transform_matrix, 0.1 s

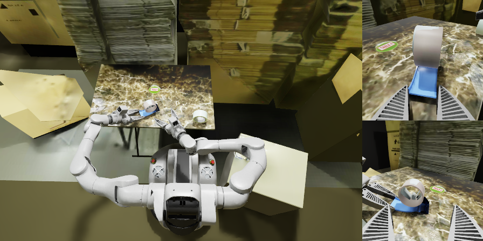R 563 137 109, 79 53 -32, 57 -82 4, 118. L 615 306 17, 50 -66 -56, -79 -61 1, 54. Camera -140 5 1311, 48 1 -88, 2 -100 0
right matrix: 0.239 0.569 0.787 0.563 0.210 -0.821 0.530 0.137 0.948 0.039 -0.316 0.109; gripper: 0.118
left matrix: 0.349 -0.790 0.505 0.615 -0.441 -0.613 -0.655 0.306 0.827 0.006 -0.562 0.017; gripper: 0.054

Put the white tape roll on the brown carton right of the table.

right matrix: 0.234 0.503 0.832 0.575 0.147 -0.864 0.481 0.183 0.961 0.009 -0.276 0.093; gripper: 0.120
left matrix: 0.346 -0.789 0.508 0.617 -0.441 -0.615 -0.654 0.307 0.828 0.003 -0.560 0.020; gripper: 0.034
